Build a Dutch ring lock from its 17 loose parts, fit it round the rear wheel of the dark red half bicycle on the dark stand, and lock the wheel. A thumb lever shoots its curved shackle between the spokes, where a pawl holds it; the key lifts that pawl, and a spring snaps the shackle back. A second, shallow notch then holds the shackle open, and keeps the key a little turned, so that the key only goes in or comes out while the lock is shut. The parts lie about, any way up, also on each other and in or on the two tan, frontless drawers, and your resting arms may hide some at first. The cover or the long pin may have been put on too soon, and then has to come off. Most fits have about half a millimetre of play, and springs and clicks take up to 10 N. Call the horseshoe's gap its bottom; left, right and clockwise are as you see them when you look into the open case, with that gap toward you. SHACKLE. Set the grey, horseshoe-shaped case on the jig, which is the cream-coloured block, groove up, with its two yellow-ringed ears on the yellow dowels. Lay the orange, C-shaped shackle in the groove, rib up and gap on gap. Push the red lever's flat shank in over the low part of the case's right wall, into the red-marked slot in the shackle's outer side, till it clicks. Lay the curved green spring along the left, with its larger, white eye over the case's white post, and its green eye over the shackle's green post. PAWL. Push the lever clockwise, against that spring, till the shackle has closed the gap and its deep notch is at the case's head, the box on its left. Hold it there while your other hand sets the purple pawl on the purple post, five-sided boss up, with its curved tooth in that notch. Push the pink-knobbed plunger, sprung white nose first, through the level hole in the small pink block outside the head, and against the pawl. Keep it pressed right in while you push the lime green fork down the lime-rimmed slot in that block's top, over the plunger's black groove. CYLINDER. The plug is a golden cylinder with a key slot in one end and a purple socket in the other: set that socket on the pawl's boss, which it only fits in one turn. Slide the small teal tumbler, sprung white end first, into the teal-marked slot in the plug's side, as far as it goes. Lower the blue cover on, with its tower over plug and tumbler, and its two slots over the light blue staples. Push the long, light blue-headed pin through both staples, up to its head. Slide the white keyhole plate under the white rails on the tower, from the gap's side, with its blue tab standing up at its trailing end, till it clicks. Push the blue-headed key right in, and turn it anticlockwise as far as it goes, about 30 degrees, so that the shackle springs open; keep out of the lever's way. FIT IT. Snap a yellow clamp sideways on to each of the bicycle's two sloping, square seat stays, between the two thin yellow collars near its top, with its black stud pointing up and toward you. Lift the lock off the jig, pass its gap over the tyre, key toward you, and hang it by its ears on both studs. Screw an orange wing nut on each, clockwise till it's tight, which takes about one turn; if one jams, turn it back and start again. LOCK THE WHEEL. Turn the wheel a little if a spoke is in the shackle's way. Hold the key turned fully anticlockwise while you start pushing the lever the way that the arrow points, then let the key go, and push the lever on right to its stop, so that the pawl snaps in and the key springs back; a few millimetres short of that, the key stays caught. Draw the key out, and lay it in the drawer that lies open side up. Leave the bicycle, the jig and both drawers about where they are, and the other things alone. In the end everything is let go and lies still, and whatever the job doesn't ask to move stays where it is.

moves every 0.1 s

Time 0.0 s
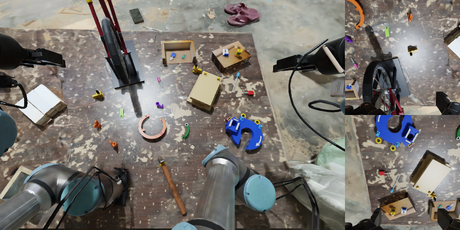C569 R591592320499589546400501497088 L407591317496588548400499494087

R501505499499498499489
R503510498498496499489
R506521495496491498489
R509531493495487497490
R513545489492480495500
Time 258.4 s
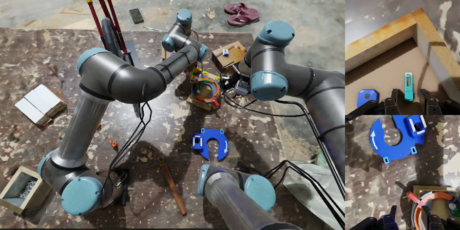C569 R566644325500600501408500538043 L519692424507598516592499460039

L500500499500500500460
hold
L501500500500500500474
L501500500500500500485
L501500500500500500486
L501500500500500500486
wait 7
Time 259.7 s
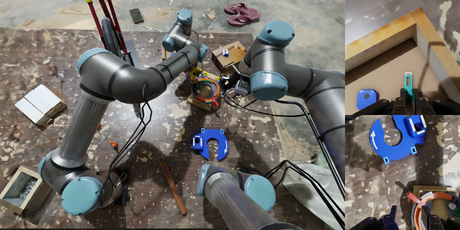C569 R566644325500600501408500538043 L520693424507598516592500460014

hold
L499493500
L499485500
L499472499
L500458498
L500445492
L501436486
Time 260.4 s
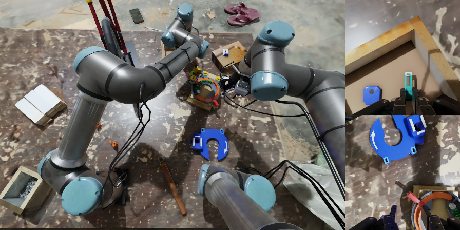C569 R566644325500600501408500538043 L519685423507599515592500461014

L501424475502500499490
L501415466
L501415459
L501417455
L501431454502500499490
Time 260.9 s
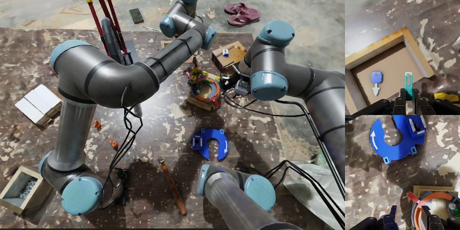C569 R566644325500600501408500538043 L520661414508598517592500461014

L501444454
L501462452
L501475450
L502485438502500499490
L503492427503500499490
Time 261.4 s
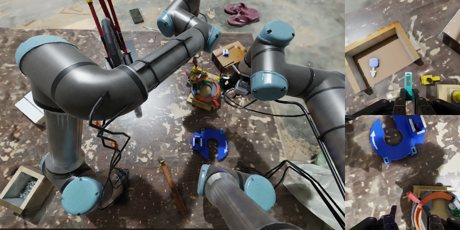C569 R566644325500600501408500538043 L521650399508598518592500461014

L503495415503501499490
L503497406503501498490
L503500408503500498490
L503503412503500498490
L502512418503500498490
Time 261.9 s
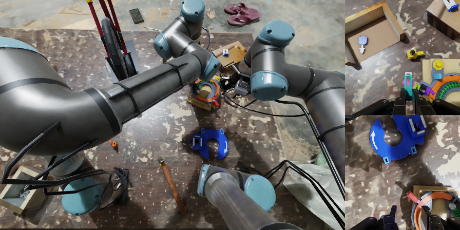C569 R566644325500600501408500538043 L523650372510597521592499460014

L502519422503500499490
L502528431
L501533437
L501535453
L500536465501500499490
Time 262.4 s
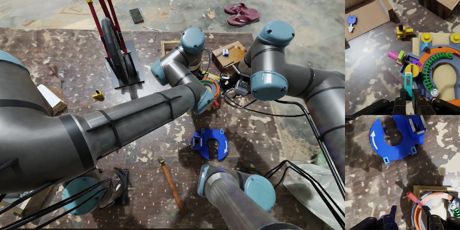C569 R566644325500600501408500538043 L524658353510597523592500460014

L500533479
L500530488
L500521494
L500515496
L499509498
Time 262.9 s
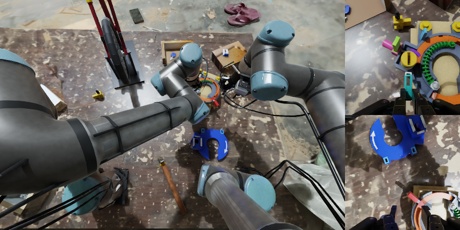C569 R566644325500600501408500538043 L524666349511597524592499460014

L499504499
L499502499
hold
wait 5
L502499502499499500490
L503499503499499501490
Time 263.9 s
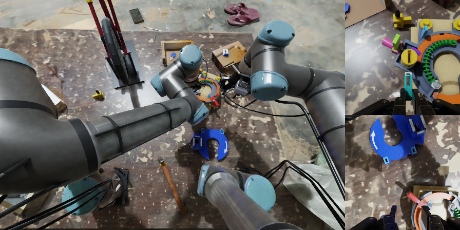C569 R566644325500600501408500538043 L524667348511597524592499460014

L503499504498498501490
L504499505497498502490
L503500504497498501490
L502500504
L502500504
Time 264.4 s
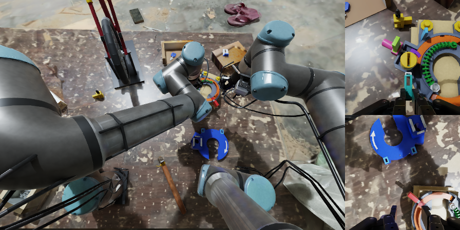C569 R566644325500600501408500538043 L525666349509597521592499462014

L502500505
L502500505
L502500505
L502501505
L501501504
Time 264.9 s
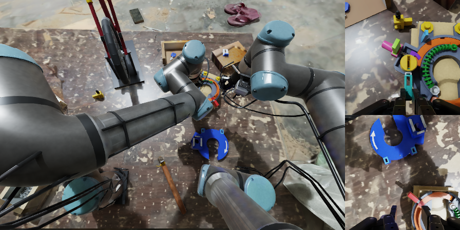C569 R566644325500600501408500538043 L525666350509597521593499462014

L501501504
L501500504
L501500504
L501500504
L501500504
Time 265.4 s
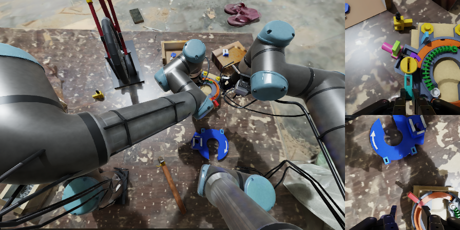C569 R566644325500600501408500538043 L526666351509597521593499462014

L501500504
L501501504
L501501503
L501501502
hold
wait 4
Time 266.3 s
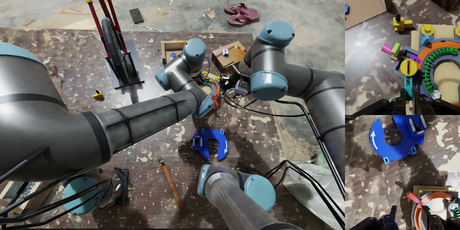C569 R566644325500600501408500538043 L526667352509597521593499462014

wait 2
L500499501499500501490
L501498503498500502490
L502497504497500502490
L502497505496500502490
L503497506496500502490
L503498506496500502490
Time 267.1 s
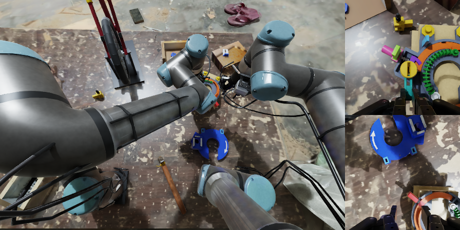C569 R566644325500600501408500538043 L527666353507598518593500462014

L502498505497500501490
L502499505
L502499505
L502500504499500501490
L502500504
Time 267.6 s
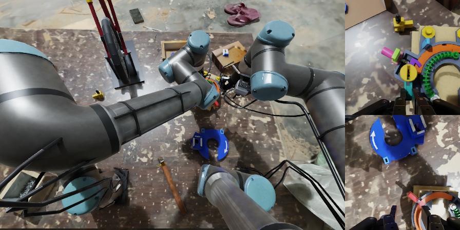C569 R566644325500600501408500538043 L527666355506599515593500462014

L502500504
L502500504
L502500504
L502500504
L502500504
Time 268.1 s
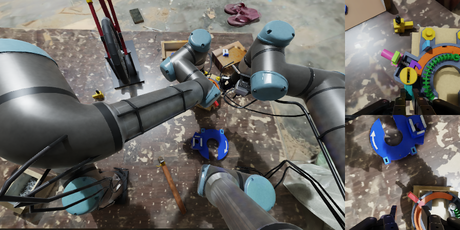C569 R566644325500600501408500538043 L528666356506599515593500462014

L502500504
L502500504
L501500503
L501500502
hold
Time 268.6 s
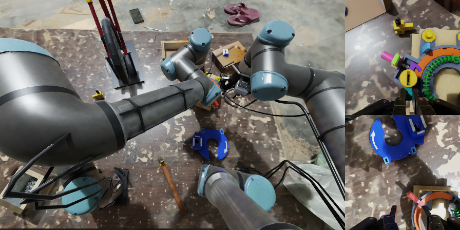C569 R566644325500600501408500538043 L528666357506599515593500462014

hold
L500500500502500499490
L500501499503500498490
L500501499504500498490
L499501497504500498490
L499501497505500497490
L499501497504500498490
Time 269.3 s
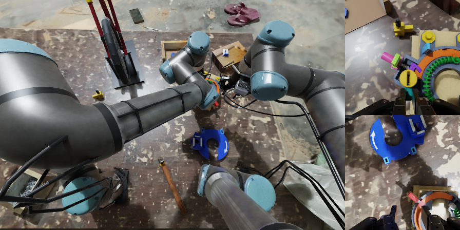C569 R566644325500600501408500538043 L528666357508598519593500462014

L499500497503500498490
L500500498
hold
hold
hold
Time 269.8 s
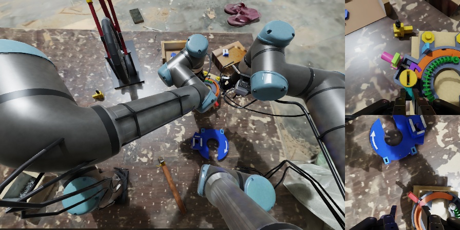C569 R566644325500600501408500538043 L528666357509597521593499462014

hold
hold
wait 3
L500500500500500500514
L500500500500500500512
L500500500500500500512
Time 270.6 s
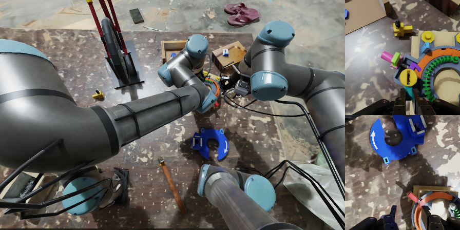C569 R566644325500600501408500538043 L528666356509597521593499462017

L500500500500500500512
L500500500500500500505
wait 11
L498500496
L496500491
L493500486
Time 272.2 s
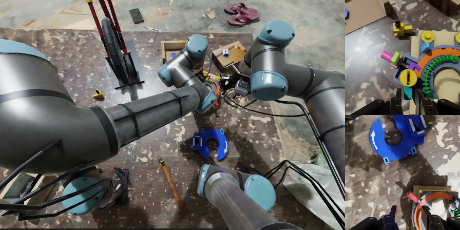C569 R566644325500600501408500538043 L528666356509597521593499462026

L491501481
L491503483500500500474
L493504486500500500474
L495507489500500500474
L496508492
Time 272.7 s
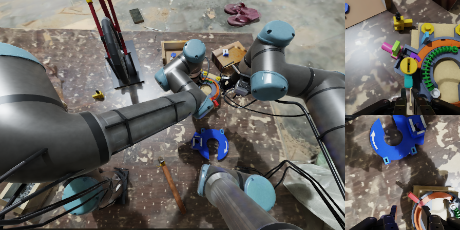C569 R566644325500600501408500538043 L526667351509597521593499462006

L498507495500500500488
L498505497
L499503498
L499502499
hold
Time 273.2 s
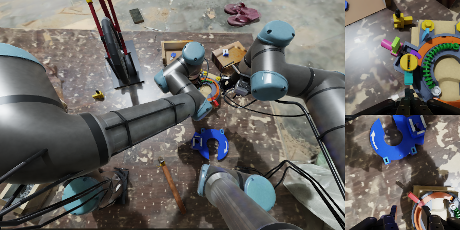C569 R566644325500600501408500538043 L525668350509597521593499462000

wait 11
L501500501
L501500502
L502500503
L502500504
L501501504
L501501504
L501501504
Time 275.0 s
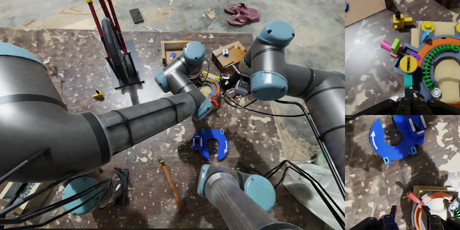C569 R566644325500600501408500538043 L526668351509597521593499462000

L501501503
L501501503
L501501504
L501501504
L501501504
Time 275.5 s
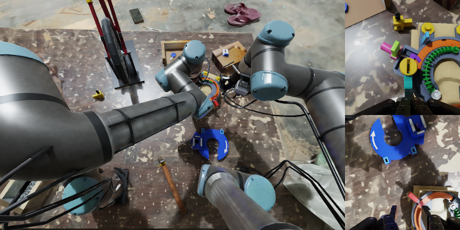C569 R566644325500600501408500538043 L526668352509597521593499462000

L501501504
L501502504
L501502504
L501502503
L500502503
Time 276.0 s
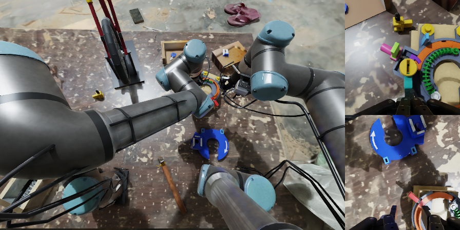C569 R566644325500600501408500538043 L527668353509597521593499462000

L500502502
L500502502
L500502502
L500502502
L500502501
L500502501
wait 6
L500502500
L499502498
L498502496
L497502495
R500502497500503501534 L495501491
R499504494500506501534 L494499489
R497509487500514501534 L494494488
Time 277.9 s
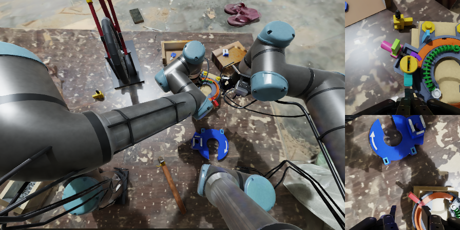C569 R566644324500600501408500540051 L526668351509597521593499462000

R495512480500520500533 L494489488
R493518471500529500519 L495479488
R491522464500537500500 L495470489
R490527457500544500500 L495469490
R489530453500549500500 L496471492
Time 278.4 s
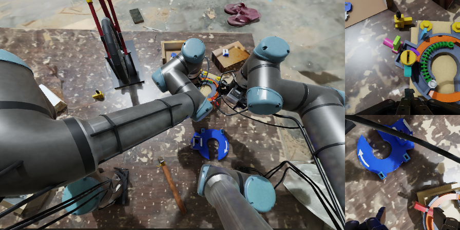C569 R564649315500600501425500566077 L524662348509597521593499462000

R488532450500552500500 L498478495
R488533448499554500500 L499486497
R488532449499553500500 L500492498
R488531450500551500500 L500495499
R489527456500545500500 L500498500
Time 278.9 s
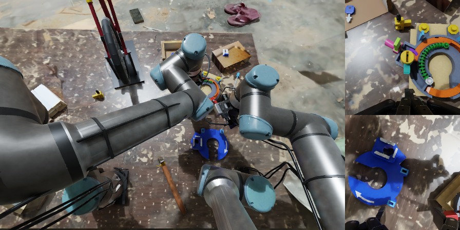C569 R561659300500600500470500596077 L524658347509597521593499462000

R491524462500540500500
R493519470500531500500
R495515478500523500500
R496510485500515500500
R498506491500509500500
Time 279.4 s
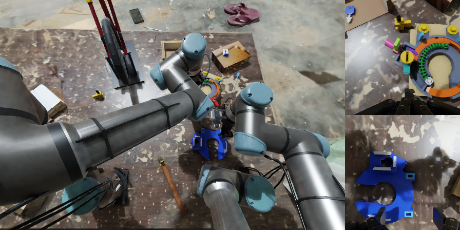C569 R559664292500600500501500600077 L524657347509597521593499462000

R498503495500505500500
R499502498
hold
hold
hold
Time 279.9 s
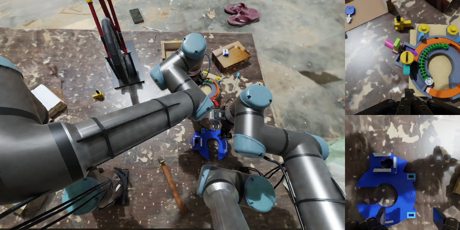C569 R559665291500600500504500600077 L524657347510597521593499462000

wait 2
R500506500
R500513500
R500530500
R500544500
R500557500
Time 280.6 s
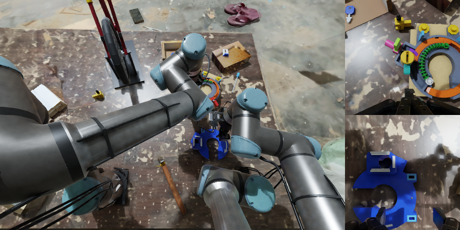C569 R559671291500600500504500600077 L524658347509597521593499462000

R500565500
R500562499
R500557499
R500545498
R500535499
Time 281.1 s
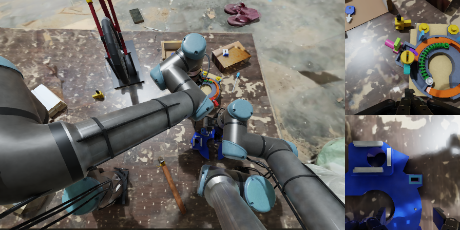C569 R559688291500600500504500600077 L524658347509597521593499462000

R500527499
R500521499
R500514500
R500509500
R500505500
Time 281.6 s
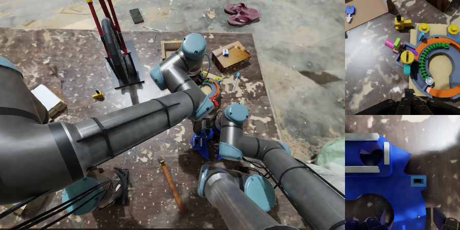C569 R559694291500600500504500600077 L524658347509597521593499462000

R500502500
hold
hold
hold
R500500500500499500460
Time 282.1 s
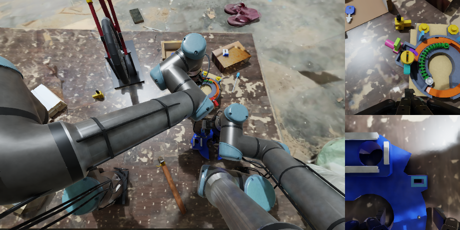C569 R559695291500600500504500600077 L524658347509597521593499462000

R500500500500499500460
R500500500500499500460
hold
R500500500500500500460
R500500500500500500460
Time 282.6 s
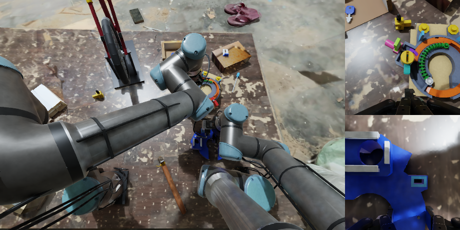C569 R559695291500600500504500600051 L524658347509597521593499462000

R500500500500500500460
R500500500500500500460
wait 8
L497497495
L493494491
L485487481
L477482471
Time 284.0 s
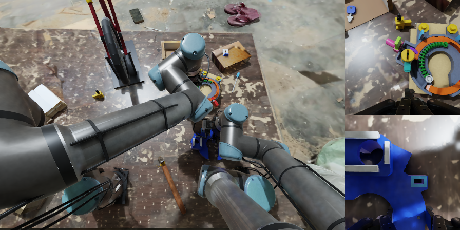C569 R559695291500600500504500600051 L522656345510597521593499462000

L468475460
L461469451
L460469450
L461470451
L468476460
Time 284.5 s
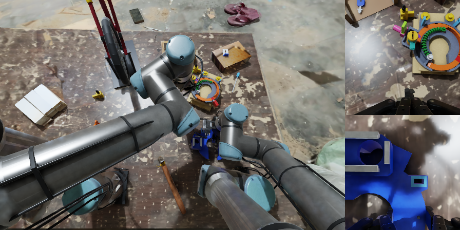C569 R559695291500600500504500600051 L512647332510597521593499462000

L474481468
L483488479
L489493487
R500493500 L494497493
R500487500 L497499496
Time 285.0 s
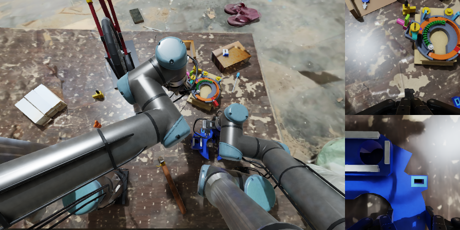C569 R559694291500600500504500600051 L507643325510597521593499462000

R500474501 L498500498
R501463503
R501452508500501500490
R500444513500502500490
R500433523500504500490
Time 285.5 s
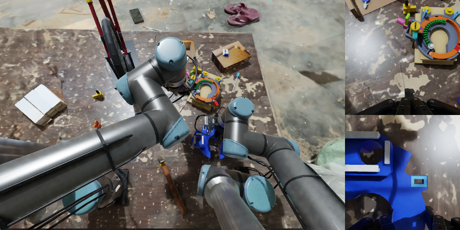C569 R559684292500600500504500600051 L507643325509597521593499462000

R499424531500505500490
R499421538501506500490
R499421542501507500490
R499433543501507500490
R499445543500507500490
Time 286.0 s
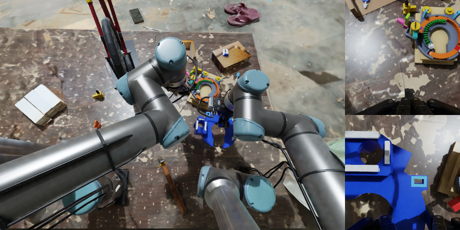C569 R558662303500600500510500599051 L507643325509597521593499462000

R499462544500506500490
R499475545500506500490
R499485554500508500490
R498491563500509500490
R498495579500511500490
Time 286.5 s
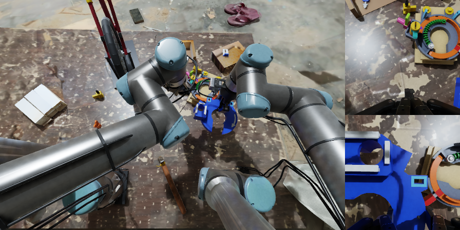C569 R558654318500600500518500598051 L507643325509597521593499462000

R498497591500513501490
R498499600500514501490
R497500604500515501490
R497501598501514500490
R497501591501513500490
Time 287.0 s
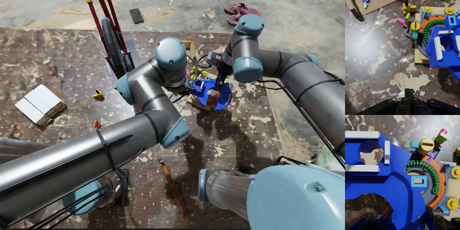C569 R557653346500600499531501595051 L507643325509597521593499462000

R498504574501511500490
R498506560500509500490
R499512542500506500490
R499517529500504500490
R499520518
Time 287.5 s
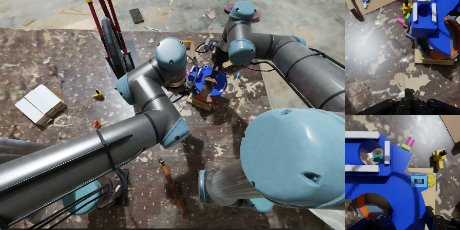C569 R556656363500600499539501592051 L507643325509597521593499462000

R500522511
R500517506
R500512503
R500507501
R500503500
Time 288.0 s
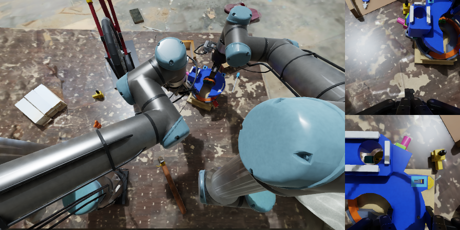C569 R556661365500600500540500592051 L507643325509597521593499462000

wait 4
R500501500
R500503500
R500504500
R500506500
R500506500
R500506500
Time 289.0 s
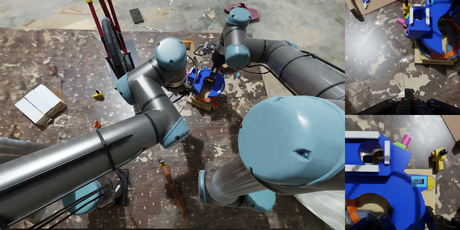C569 R556662365500600500540500592051 L507643325509597521593499462000

R500505500
R500505500
R500504500
R500504500
R500504500
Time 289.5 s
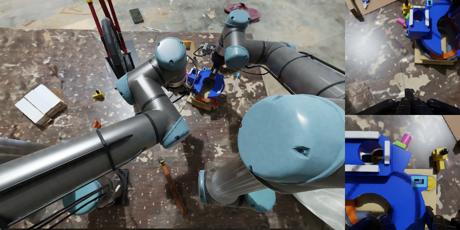C569 R556664365500600500540500592051 L507643325509597521593499462000

R500504500
R500504500
R500504500
R500504500
R500504500
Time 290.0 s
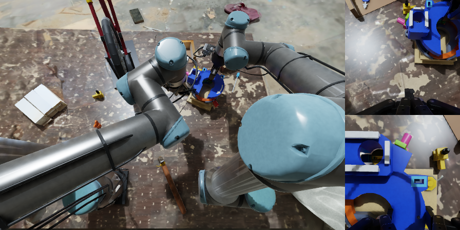C569 R556665365500600500540500592051 L507643325509597521593499462000

R500504500
R500505500
R500504500
R500503500
R500502500
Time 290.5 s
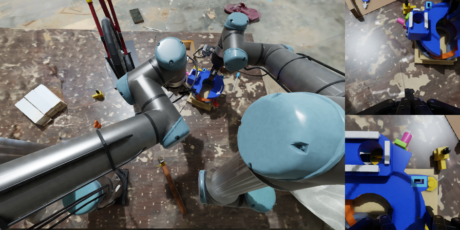C569 R556666365500600500540500592051 L507643325509597521593499462000

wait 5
R500501501
R500502501
R500502501
R500503501
R500503500
R500503500
